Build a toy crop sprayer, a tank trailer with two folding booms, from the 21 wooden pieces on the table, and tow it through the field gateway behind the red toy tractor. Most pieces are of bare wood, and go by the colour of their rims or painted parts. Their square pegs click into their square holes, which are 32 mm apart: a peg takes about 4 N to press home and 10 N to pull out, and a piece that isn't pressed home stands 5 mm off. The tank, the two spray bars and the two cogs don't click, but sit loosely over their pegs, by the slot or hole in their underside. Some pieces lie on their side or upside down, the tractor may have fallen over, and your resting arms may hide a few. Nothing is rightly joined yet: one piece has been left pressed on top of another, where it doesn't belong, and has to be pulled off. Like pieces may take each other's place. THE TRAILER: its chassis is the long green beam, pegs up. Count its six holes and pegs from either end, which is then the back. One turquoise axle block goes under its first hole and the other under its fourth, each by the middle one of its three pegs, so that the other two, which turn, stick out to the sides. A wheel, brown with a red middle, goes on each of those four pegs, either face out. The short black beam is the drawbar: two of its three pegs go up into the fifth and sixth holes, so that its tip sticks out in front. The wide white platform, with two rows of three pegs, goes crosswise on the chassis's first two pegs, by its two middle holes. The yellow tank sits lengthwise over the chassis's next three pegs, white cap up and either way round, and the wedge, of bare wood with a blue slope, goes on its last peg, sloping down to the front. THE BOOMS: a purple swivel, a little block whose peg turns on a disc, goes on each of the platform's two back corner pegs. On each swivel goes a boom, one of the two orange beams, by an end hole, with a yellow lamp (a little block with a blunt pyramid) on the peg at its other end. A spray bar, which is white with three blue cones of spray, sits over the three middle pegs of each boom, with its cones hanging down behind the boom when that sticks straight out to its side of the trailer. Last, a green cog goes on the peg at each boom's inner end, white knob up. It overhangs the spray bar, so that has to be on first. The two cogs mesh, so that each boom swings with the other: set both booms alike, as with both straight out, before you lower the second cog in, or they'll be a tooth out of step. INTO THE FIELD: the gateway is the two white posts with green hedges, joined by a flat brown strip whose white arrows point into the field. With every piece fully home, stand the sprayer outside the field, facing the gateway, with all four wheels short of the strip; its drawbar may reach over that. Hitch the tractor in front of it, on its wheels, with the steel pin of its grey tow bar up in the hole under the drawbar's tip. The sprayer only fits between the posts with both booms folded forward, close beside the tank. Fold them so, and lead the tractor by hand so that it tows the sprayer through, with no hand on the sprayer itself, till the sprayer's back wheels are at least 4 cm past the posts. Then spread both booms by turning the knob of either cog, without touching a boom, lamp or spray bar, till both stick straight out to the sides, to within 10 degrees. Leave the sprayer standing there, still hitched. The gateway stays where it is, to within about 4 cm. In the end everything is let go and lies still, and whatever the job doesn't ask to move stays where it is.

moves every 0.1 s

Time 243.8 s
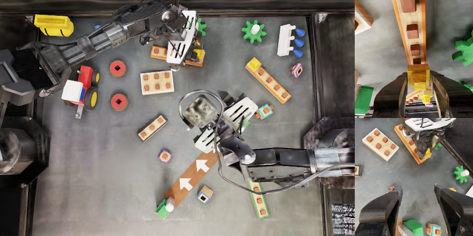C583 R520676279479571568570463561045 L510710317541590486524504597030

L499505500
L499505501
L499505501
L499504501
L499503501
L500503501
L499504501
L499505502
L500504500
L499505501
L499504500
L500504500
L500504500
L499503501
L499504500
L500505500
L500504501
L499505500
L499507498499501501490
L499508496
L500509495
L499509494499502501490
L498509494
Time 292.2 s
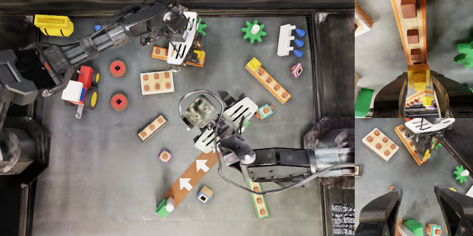C583 R520676279479571568570463561045 L510711316539591486524504597030

hold
hold
L500501499
L500501499
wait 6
L501492502
L502484502501500499490
L503485504
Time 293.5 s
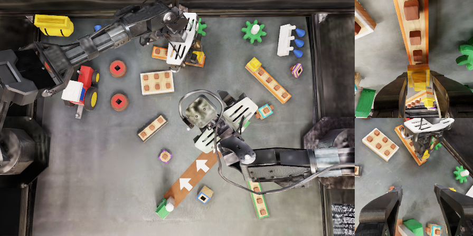C583 R520676279479571568570463561045 L510711316539591485525505597030

L503486506
L504490502
L505494499501500499490
L506495497
L506493498
L505497498502501499490
L505500496
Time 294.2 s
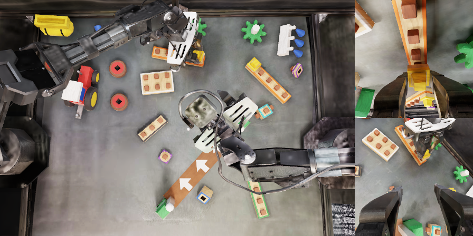C583 R520676279479571568570463561045 L510711316539591486525504597030

L505500496
L504502496
L503504495
L503500496
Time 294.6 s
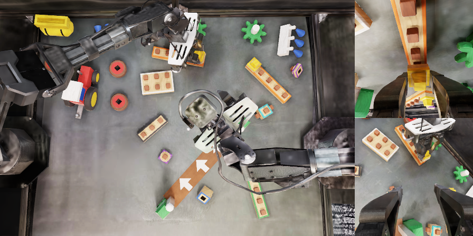C583 R520676279479571568570463561045 L511711316540591487525503597030

L502501496
L502501496
L502499497
L501502497
L502501496
L502501496
L501501497
L502500497
L502501496
L502501496
L502499498
L502499498
L501501497
L501501497
L502500498
L501500498
L502499498
L502500498
L502499498
L501500498
L502501497
L501500498
L502501498
L502501498
L502500497
L502499497
L502501498
L502499498
L501500497
L502499498
L502500498
L502500498
L502500498
L502499498
hold
L502501498
L502499497
L502500498
L502503498499500499490
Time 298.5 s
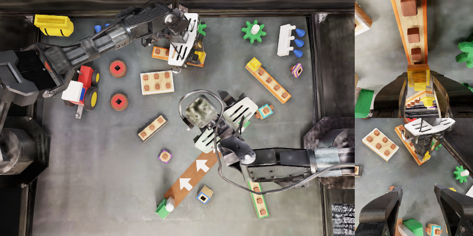C583 R520676279479571568570463561045 L511712316540591487525503597030

L502505497
L501508496
L501507497
L501508496
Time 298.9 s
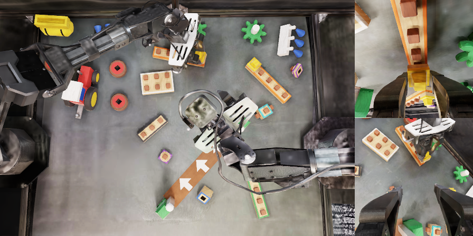C583 R520676279479571568570463561045 L512712316541590487525503597030

L500507498
L499507497
L499509496
L496516497500501503490
L492522498501502505490
L488529499501502507490
L484537499501502509490
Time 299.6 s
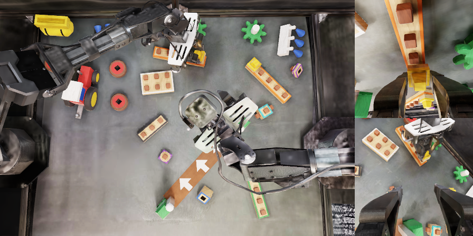C583 R520676279479571568570463561045 L511713317540591489526501597030

L487533496500502508490
L489531494499502507490
L488531494498501507490
L489529494498501507490
L490530493498502507490
L499513493498500502490
L509496492497499496490
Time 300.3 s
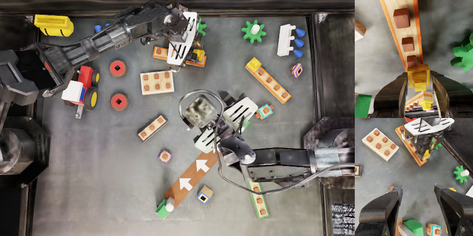C583 R520676279479571568570463561045 L510713318540591489526500597030

L509496492497499497490
L505502493
L503502494
L503501496
L503500495
L503501495
L503502495
L503501495
L502502496
L503501495
L502501497
L503500496
L502501496
L502501496
L502502497
L503501495
L503501496
L502501496
L501497496
L500491495499501501490
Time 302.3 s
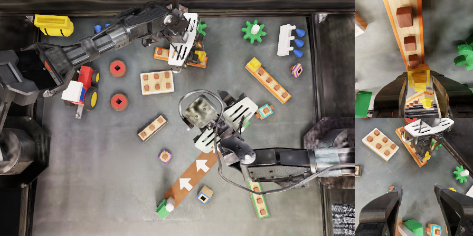C583 R520676279479571568570463561045 L511713317541590488525502597030

L500491495
L502491497
L503490502
L502491505
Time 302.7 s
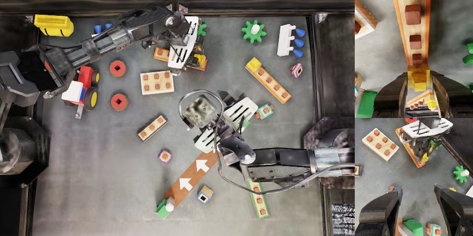C583 R520676279479571568570463561045 L511713314538591485527505596030

L502491506
L502492506
L502491506
L502492505
L502491506
L502491506
L502491506
L502491505
L502491505
L501493506
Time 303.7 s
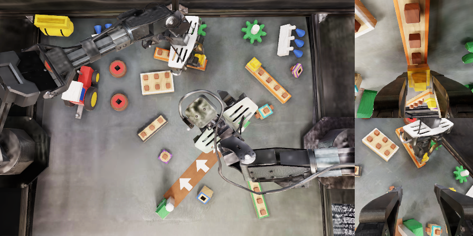C583 R520676279479571568570463561045 L511712314539591485527505596030

L502492505
L501493504
L500494505
L501493505
L501493505
L501493505
L501493505
L500494505
L500496504
L501494504
L501494504
L501495503
L501495504
L500495504
L500494503
L501494503
L500494504
L501494504
L501494504
L500495504
L500495504
L501494502
L501494504
L501496504503499503490
L500498503505498508490
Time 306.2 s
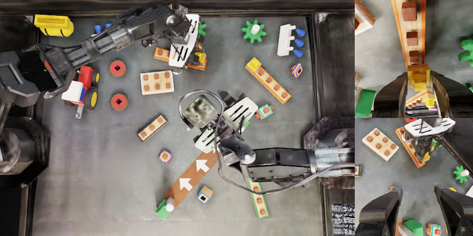C583 R520676279479571568570463561045 L511711315537592487525503597030

L501499500506499511490
L502501497506499513490
L502499498507499513490
L500499500508499513490
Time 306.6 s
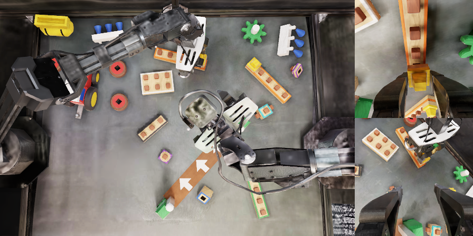C583 R520676279479571568570463561045 L511710314522597495523500597030

L500499501508499513490
L500499501507499513490
L499498501507499513490
L500496501507499511490
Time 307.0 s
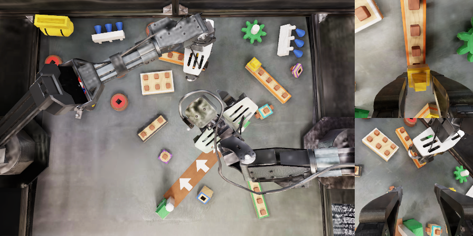C583 R520676279479571568570463561045 L511709314507600503523496597030

L499498500504499507490
L498498502502499503490
L499498503
L498500504
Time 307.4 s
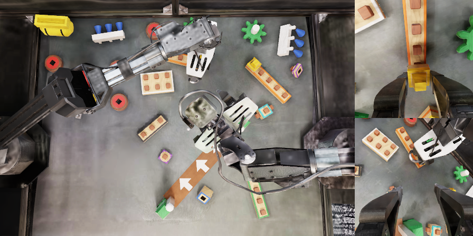C583 R520676279479571568570463561045 L512709313503600505523495597030

L499500503
L499500504
L499500504
L499500502
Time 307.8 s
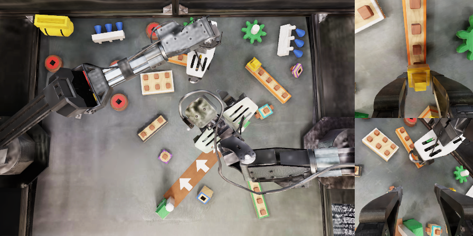C583 R520676279479571568570463561045 L512709313503600505523495597030

L499499504
L499500503
L498499504
L499499503
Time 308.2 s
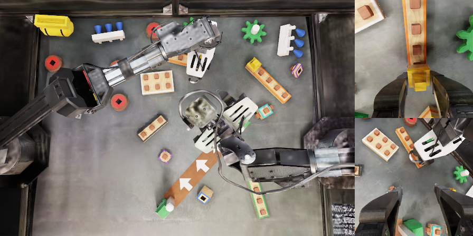C583 R520676279479571568570463561045 L512709313503600505523495597030

L498500503
L498498503
L498497503
L498498503
L498497503
L499497503
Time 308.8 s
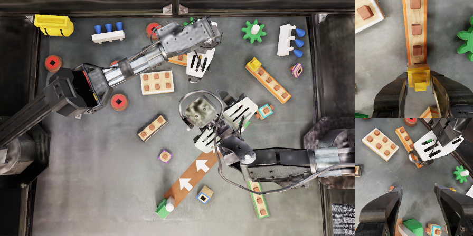C583 R520676279479571568570463561045 L512709313502600505523495597030

L498497504
L499497503
L498498503
L498498503
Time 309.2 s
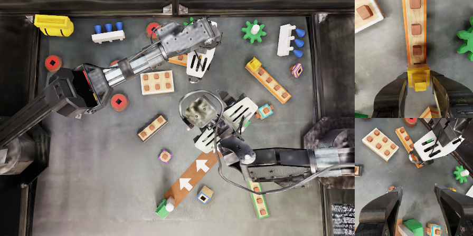C583 R520676279479571568570463561045 L512710313503600505523495597030

L498497503
L498497502
L499496503
L498499503
L498501504502499501490
L498501504
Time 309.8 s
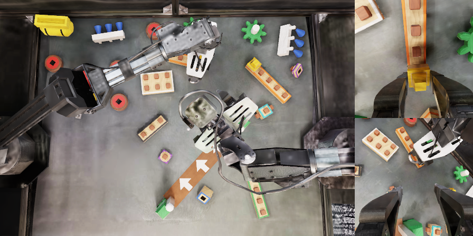C583 R520676279479571568570463561045 L511710314502600506523494597030

L498498503
hold
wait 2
L499498501
hold
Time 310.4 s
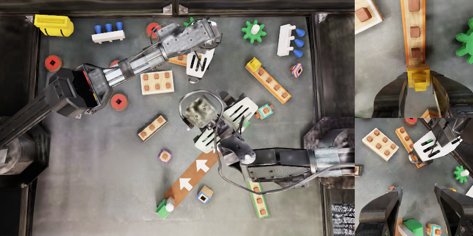C583 R520676279479571568570463561045 L511710314502600506522493597030

hold
L499497501
L500496500
L500498500
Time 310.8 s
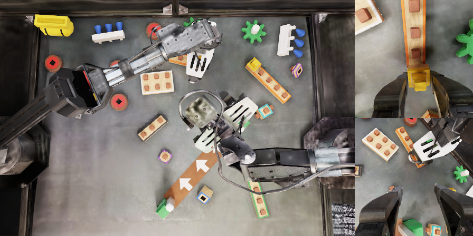C583 R520676279479571568570463561045 L511710314501600506522494597030

L500498500
L501498500
hold
L500498501
hold
L500498501
L501495501
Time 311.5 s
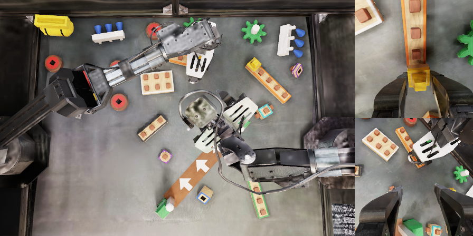C583 R520676279479571568570463561045 L511711314501600506522494597030

L501495500
L501495500
L501498501
L500497501
L500498502
L500498501
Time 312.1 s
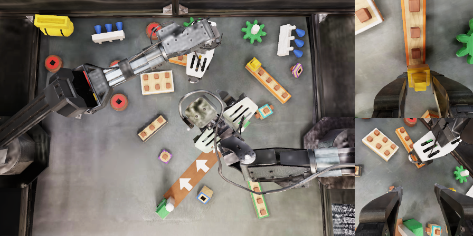C583 R520676279479571568570463561045 L511710314501600506522493597030

L500497501
L500496501
L500497501
L500497500
L501497501
L500498501
L500497501
L499496501
L500495500
L501495502
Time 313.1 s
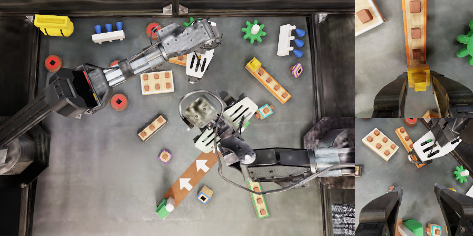C583 R520676279479571568570463561045 L511710314501600506522494597030

L503496499500501499490
L505496498499502498490
L503499498
L501502499
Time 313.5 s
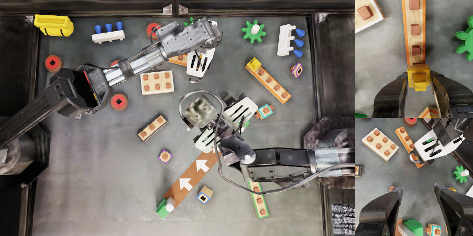C583 R520676279479571568570463561045 L511709314502600506522494597030

hold
hold
hold
hold
